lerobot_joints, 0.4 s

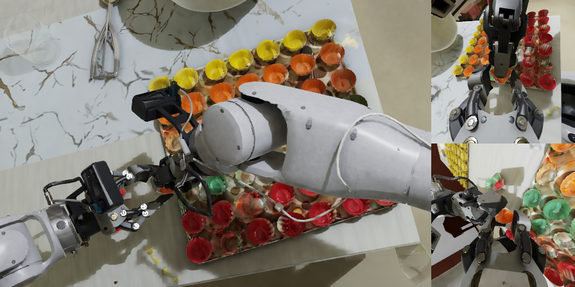R joints -36 -53 17 -101 11 22 42, 352 42 102, 5 72 -69, 35 -66 -66, 36. L joints 15 -37 29 -103 47 4 20, 349 55 95, 34 -86 -39, -94 -28 -22, 36. Camera 103 -218 874, 34 20 -92, -15 -95 -27
{"right_j1.pos": -35.6, "right_j2.pos": -52.6, "right_j3.pos": 17.0, "right_j4.pos": -101.1, "right_j5.pos": 11.0, "right_j6.pos": 21.7, "right_j7.pos": 42.1, "right_grip.pos": 30, "left_j1.pos": 15.1, "left_j2.pos": -37.0, "left_j3.pos": 29.3, "left_j4.pos": -103.4, "left_j5.pos": 47.2, "left_j6.pos": 3.8, "left_j7.pos": 19.7, "left_grip.pos": 30}

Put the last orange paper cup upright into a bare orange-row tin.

{"right_j1.pos": -35.6, "right_j2.pos": -52.6, "right_j3.pos": 17.0, "right_j4.pos": -101.3, "right_j5.pos": 11.0, "right_j6.pos": 21.8, "right_j7.pos": 42.1, "right_grip.pos": 29, "left_j1.pos": 15.1, "left_j2.pos": -37.0, "left_j3.pos": 29.3, "left_j4.pos": -103.4, "left_j5.pos": 47.2, "left_j6.pos": 3.8, "left_j7.pos": 19.7, "left_grip.pos": 42}
